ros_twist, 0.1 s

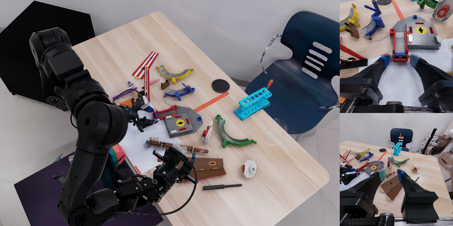R 225 -226 204, 92 29 -26, 30 -95 0, 27. L 271 63 20, 83 -25 -49, -29 -96 -1, 49. Camera -98 -572 1094, 33 47 -82, 83 -56 1

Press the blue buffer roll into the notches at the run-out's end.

right_twist: {linear: {x: 0.000, y: 0.000, z: 0.000}, angular: {x: 0.00, y: 0.00, z: 0.00}}
right_gripper: {position: 0.027}
left_twist: {linear: {x: -0.016, y: 0.004, z: 0.000}, angular: {x: 0.00, y: 0.00, z: 0.00}}
left_gripper: {position: 0.007}
